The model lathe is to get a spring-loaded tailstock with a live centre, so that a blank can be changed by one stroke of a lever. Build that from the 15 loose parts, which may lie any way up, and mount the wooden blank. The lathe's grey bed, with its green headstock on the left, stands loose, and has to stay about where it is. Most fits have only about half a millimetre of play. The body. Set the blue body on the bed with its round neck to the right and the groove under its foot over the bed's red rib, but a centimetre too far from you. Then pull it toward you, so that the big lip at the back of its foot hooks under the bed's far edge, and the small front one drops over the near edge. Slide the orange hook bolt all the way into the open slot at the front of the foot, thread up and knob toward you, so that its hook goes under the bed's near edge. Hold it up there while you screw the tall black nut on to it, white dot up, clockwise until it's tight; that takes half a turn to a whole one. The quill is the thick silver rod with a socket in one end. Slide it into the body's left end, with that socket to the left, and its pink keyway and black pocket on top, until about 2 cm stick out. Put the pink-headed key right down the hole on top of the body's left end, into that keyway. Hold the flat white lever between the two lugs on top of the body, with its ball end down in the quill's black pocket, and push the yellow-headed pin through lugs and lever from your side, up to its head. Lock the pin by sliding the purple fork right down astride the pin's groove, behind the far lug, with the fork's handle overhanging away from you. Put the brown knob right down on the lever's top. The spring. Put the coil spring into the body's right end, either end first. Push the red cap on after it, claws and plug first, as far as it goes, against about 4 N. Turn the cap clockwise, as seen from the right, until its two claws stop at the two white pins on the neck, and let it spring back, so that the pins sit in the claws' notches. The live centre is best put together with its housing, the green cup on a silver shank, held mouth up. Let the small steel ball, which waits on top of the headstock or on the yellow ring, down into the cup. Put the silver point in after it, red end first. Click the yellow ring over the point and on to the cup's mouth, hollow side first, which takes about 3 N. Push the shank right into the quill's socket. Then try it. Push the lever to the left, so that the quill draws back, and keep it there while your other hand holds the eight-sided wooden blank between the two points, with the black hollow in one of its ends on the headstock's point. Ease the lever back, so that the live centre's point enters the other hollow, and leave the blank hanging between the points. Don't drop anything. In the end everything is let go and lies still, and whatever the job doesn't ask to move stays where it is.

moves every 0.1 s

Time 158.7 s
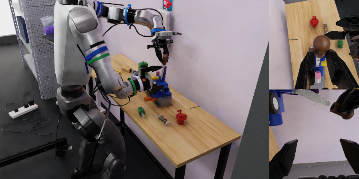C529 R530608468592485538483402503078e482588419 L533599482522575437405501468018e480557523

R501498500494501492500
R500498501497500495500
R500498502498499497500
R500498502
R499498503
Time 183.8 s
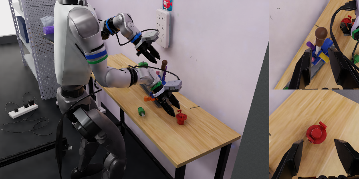C529 R543636446564571469457499410056e480591433 L527599487570568479453522414028e466575524

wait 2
R504506499501498500500
R509511499502497499500
R512514496
R512514492
R510511491
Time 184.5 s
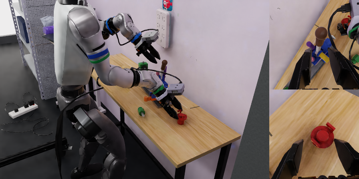C529 R547640447565571474460502408056e482590434 L527599487570568479453522414028e466575524

R508509490
R506506492
R505504493
R504502495498501499492
R503500496498500499492
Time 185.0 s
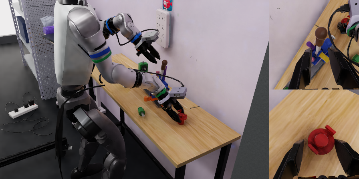C529 R549643445565571473460502409052e485589436 L527599487570568479453522414028e466575524

R502500496499500500495
R501499498
R501500497
R501500497
R500501497499501500460
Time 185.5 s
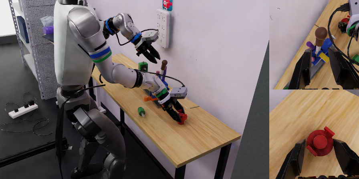C529 R549643445565571473460502408046e485588435 L527599487570568479453522414028e466575524

R500500498499500500460
R500500499499500500460
R500500501500500500460
R500500500500500500460
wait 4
R500497501
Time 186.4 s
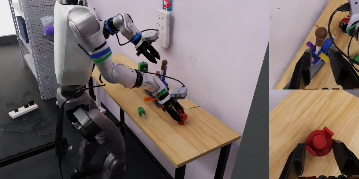C529 R549643444565571472460501409044e485588435 L527599487570568479453522414028e466575524

R499495501
R500489500
R500485499
R499481500500496503490
R498480501499492505490
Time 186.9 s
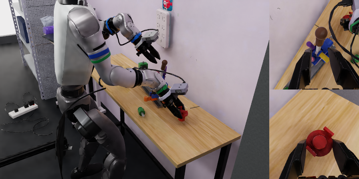C529 R549637444565571473462499408044e484589432 L527599487570568479453522414028e466575524

R496483501497485510490
R493488501496481514490
R488492498495476519490
R484493496495473522490
R481493491494470524490
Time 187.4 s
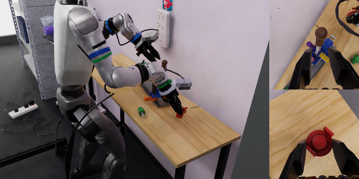C529 R546633441553583484494485401044e488586422 L527599487570568479453522414028e466575524

R478494488494468525490
R473498485494467526490
R470501483493467526490
R469505482492469525490
R469507480491471524490
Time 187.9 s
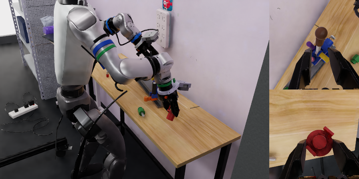C529 R535632434525597494547483413044e496576413 L527599487570568479453522414028e466575524

R471509480489473522490
R472510480488474520490
R474511484487474520490
R477511485485474519490e517481513
R482512490483475519490
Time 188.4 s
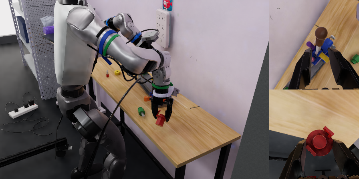C529 R525635430501599483583490444044e502568416 L527599487570568479453522414028e466575524

R483513491481476518490
R489512498479479517490
R495509502479481515490
R502510501484487509490
R507512494488493504490
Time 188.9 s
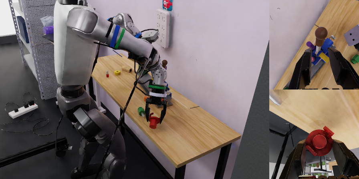C529 R519641434488590458597502476043e505568436 L527599487570568479453522414028e466575524

R508510492494499500490
R507508494497501499490
R506503493498502498490
R505501497
R504499497
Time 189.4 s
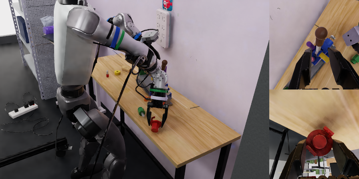C529 R520644433488588455597501477043e503571440 L527599487570568479453522414028e466575524

R503499497
R502499497
R502499497
R502499497
R501499498
hold
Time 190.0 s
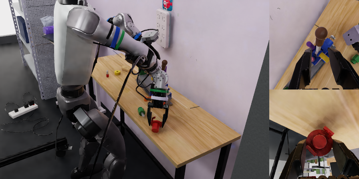C529 R521644432488588454597501476043e503571440 L527599487570568479453522414028e466575524

hold
hold
hold
R500503501
R500506501501501500490
R501508500
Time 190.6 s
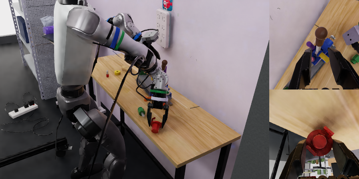C529 R521645432488589455597501475043e502572441 L527599487570568479453522414028e466575524

R502505499
R502502499
R500500500500500500490
hold
R500499500
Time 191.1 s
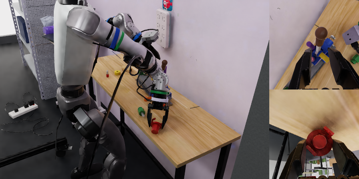C529 R521645432487589455596501473043e501573441 L527599487570568479453522414028e466575524

hold
hold
hold
R501499501
R501499501500500500514
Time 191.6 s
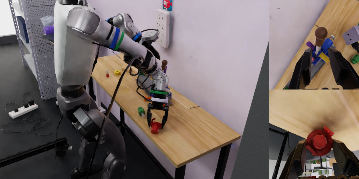C529 R520645432487588455596501473044e502573441 L527599487570568479453522414028e466575524

R501499501500500500511
R501499501500500499509
hold
hold
hold
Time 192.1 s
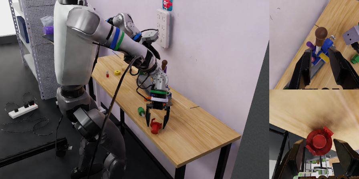C529 R521645432487588455596501474054e502572441 L527599487570568479453522414028e465575524

R501496502 L498501502496496501500
R502493503 L496502505493491502500
R501489504504500503500 L485508519488483503500
R500488503507499505500 L475513532486478503500
R498488502511499509500 L469516545488477502505
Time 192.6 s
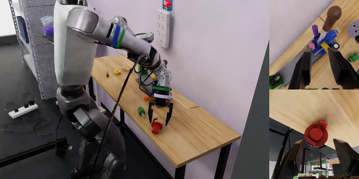C529 R523640432486590459596503473054e505568437 L520605496570570485472508404029e455580524

R496490504514498511500 L470514548490478500505
R496491504517498511500 L470515549493480499506
R496491502519499511500 L471517548494481498500
R496491502521500511500 L474519551497482498505
R497490503523501510500 L475521552498482498500
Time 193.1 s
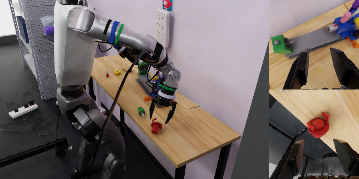C529 R522636431472594482594524476054e508561425 L506614517571571499502497400037e433580527

R496490501526503508500 L480527554500479499500
R494490499528504507500 L483532555501477500500
R493491496531508503492 L496533544503480501500
R494491496533510499492 L505534532503484502500
R495494495533512490489 L508526517503491502500
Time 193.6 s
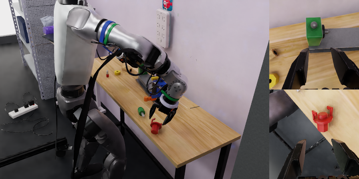C529 R519632425468592522590537476045e503558408 L505626535569570520530498405038e430581524

R497497496532513483493 L505519509502496502500
R499503499527510474495 L500511504
R503507503521507468500 L499506500
R506509507514502469500 L497504499
R508510509509499472500 L498502498
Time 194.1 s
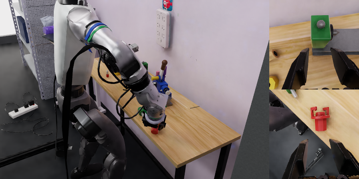C529 R517637422504586551596511474039e491558396 L506630537567570523532500405038e433583523

R508511510504498482500 L497502498
R504512510502499492500 L497502498
R503508505 L497502498
R501504500 L499501499
R501501498
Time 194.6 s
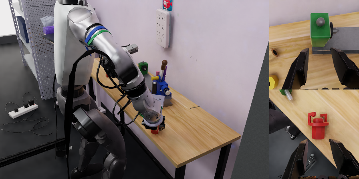C529 R519640426512584553597501476039e491562397 L505630537567571523532500405038e432583523

R500500499
hold
hold
R499500498
R499500498
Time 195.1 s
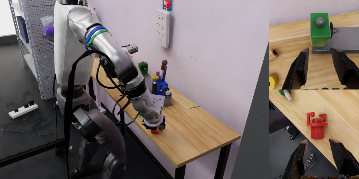C529 R519640425513584553597501475039e491563397 L505630537567571523532500405038e432583523

hold
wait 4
R500506504499500500500
R500513508
R501517510
R503516509
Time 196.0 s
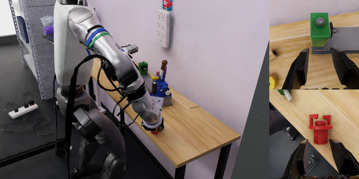C529 R518643428512584553597502475039e491565398 L505630537567571523532500405038e432583523

R504513506
R505510505
R504507504
R504504504
R502501504500500499492
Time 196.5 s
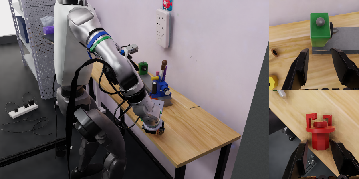C529 R520648429513584552597501475037e491570401 L505630537567571523532500405038e432583523

R502500503500500499492
R501500503500499500495
hold
R501500502
hold
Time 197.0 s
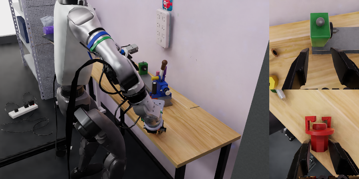C529 R520648430514584552597500475031e491570401 L505630537567571523532500405038e432583523

R500501501500500500469
R500501500500500500469
R500501500500500500475
R499501500500500500475
R499501500499500500474
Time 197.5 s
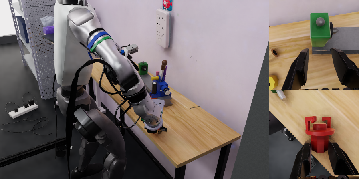C529 R520648430513584553597500475026e491570401 L505630537567571523532500405038e432583523

hold
hold
R499501498
R499500499
R499500498
R499501498
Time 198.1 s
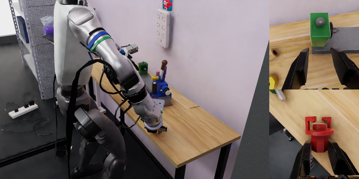C529 R520648430514584552597500475026e491569401 L505630537567571523532500405038e432583523

R499501498
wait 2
R499497499
R499494499
R499485500
R502476503
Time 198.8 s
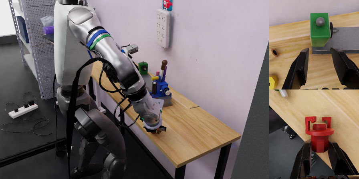C529 R519645428513586550597500475026e492567400 L505630537567571523532500405038e432583523

R510474510499496488490
R515478517496491478490
R525481523494488468490
R533482524494487463490
R539482526497489459490
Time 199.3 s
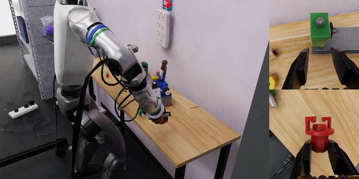C529 R529638434539580546592462489026e493562398 L505630537567571523532500405038e432583523

R540481529499490458490
R540480530501491457490
R540480528501493457490
R536480528501494456490
R530480529502495457490
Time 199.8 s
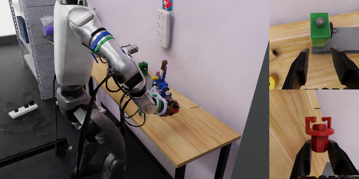C529 R543633446572545552554416498026e494572406 L505630537567571523532500405038e432583523

R518482530501496457490
R509484530500496458490
R497489529499497466490
R490492527498497474490
R491495518498499486490
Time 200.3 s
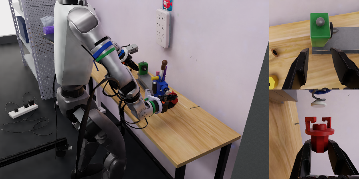C529 R543629460583507556508400500026e490584421 L505630537567571523532500405038e432583523

R494496515499499493490
R498497507
R498497508
R498497506
R499497506
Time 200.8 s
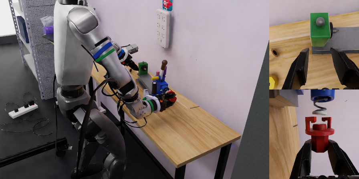C529 R543629461583505555504400503026e489585423 L505630537567571523532500405038e432583523

R499497505
R500498504
R500498504
R500498502
R500498502
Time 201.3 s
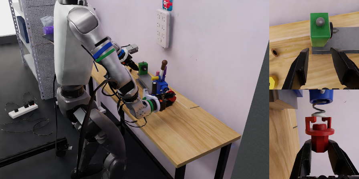C529 R542629462583504556504400501026e489586423 L505630537567571523532500405038e432583523

R500499502
R501499500
hold
hold
hold
R500500501 L502505501
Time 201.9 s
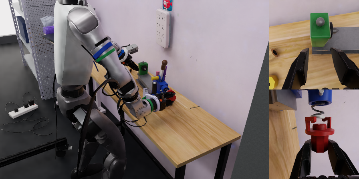C529 R542628463583504556504400501026e489585423 L505630537567571523532500405038e433583523

R499500503 L505509502500499499500
R499500503 L504508502
R499500504 L504507502
R498501505 L504506502
R498501505 L506507502
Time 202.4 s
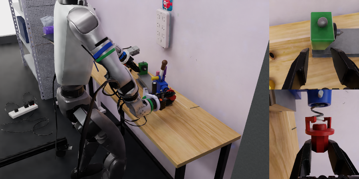C529 R542628463583503556503400501026e489585424 L507633538568570523533499406038e435584523

R498501504 L504505501
R499501504 L503505501
R498500506 L503505501
R498500506 L504504500
R498500506 L503503500
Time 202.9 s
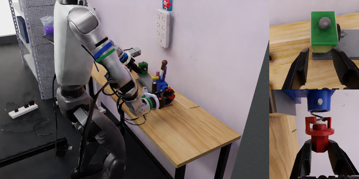C529 R542628465583503556503400502026e489586424 L509635539567570523533500406038e437584522

R499501504 L502502500500500501494
R499501503 L501501499500500500494
R499501502
hold
hold
hold
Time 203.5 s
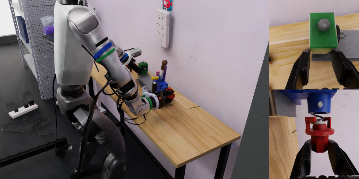C529 R542628466583503556503400502026e489586424 L509635539567570523533499406033e438584522

L499501500500500501467
L500500500500500500467
L500500500500500500471
L500500500500500500471
L500500500500500500471
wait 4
R500500501
R499501502
R499501504
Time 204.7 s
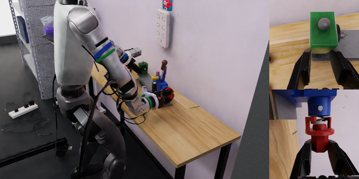C529 R541628467582504557504400501026e489586425 L509635539567570524533500406030e438584522

R499500504
R499500504
R498500505
R499500504
hold
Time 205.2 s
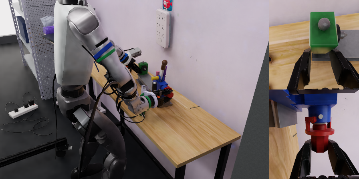C529 R541628469583504556503400501026e489586426 L509635539567570524533500406030e438584522

hold
hold
R499500502
R498500505501500500490
R497500507
R497500508501499500490
